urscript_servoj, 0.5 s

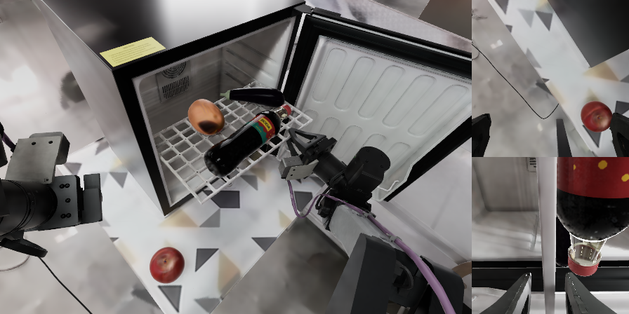R joints -33 91 44 46 -60 -91, 407 -243 269, 89 45 -1, 1 0 100, 24. L joints 14 73 91 -79 5 12, 272 202 319, 49 3 -87, 2 -100 -2, 90. Camera 53 -3 697, 58 -18 -80, -18 -98 8
servoj([-0.5818, 1.5839, 0.7628, 0.8027, -1.0551, -1.5811]) # right
rq_move(186) # right
servoj([0.2413, 1.2778, 1.5909, -1.3771, 0.0882, 0.2054]) # left
rq_move(0) # left

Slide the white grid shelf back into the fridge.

servoj([-0.5765, 1.5811, 0.7656, 0.7986, -1.0409, -1.5732]) # right
rq_move(234) # right
